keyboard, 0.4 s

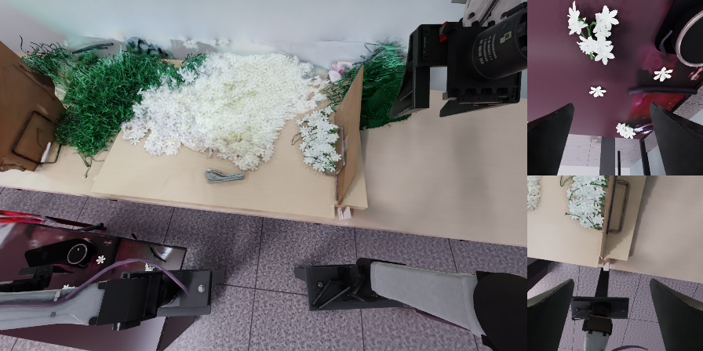R 266 245 235, -3 88 48, 100 0 6, 87. L -650 750 -76, -2 100 0, -9 -1 100, 86. Camera 564, 2 91 41, 100 -2 0

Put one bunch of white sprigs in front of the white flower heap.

L> a26 f20 s13 q1
